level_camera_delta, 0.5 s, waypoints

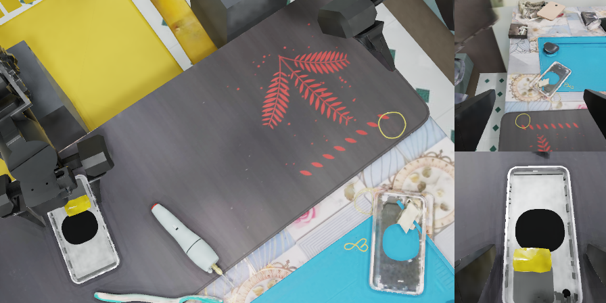R -238 846 138, 24 82 -51, -91 1 -41, 86. L 219 589 288, 44 62 -65, -83 1 -56, 86. Camera 875, 0 97 26, 100 0 0

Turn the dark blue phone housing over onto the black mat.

R501510498500500501500
